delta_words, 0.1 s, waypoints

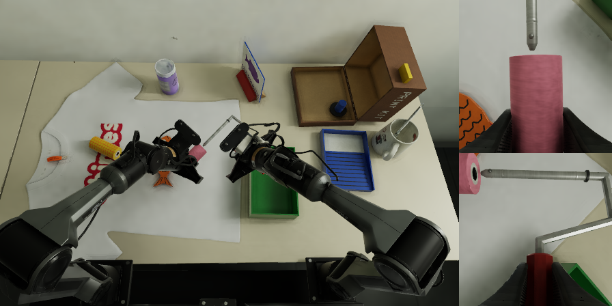R 54 727 312, -29 83 48, 67 -17 72, 20. L -91 759 298, 31 90 32, 73 -1 -69, 37. Camera 874, 3 92 39, 100 -3 0

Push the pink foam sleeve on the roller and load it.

R left 1 near 1 tipaway 0 close 14 L right 7 away 9 tipaway 0 close 16
